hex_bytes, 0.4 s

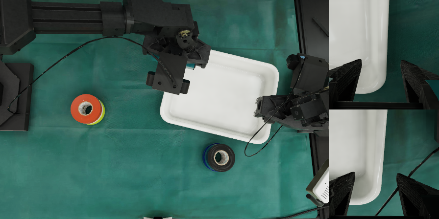R 297 605 76, -1 100 0, 97 0 -23, 45. L 44 608 226, 0 100 0, -97 0 23, 42. Camera 676, 3 99 16, 100 -3 0

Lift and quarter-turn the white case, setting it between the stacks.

7F48048AC80180080F4F07F97FD8388008008005C7
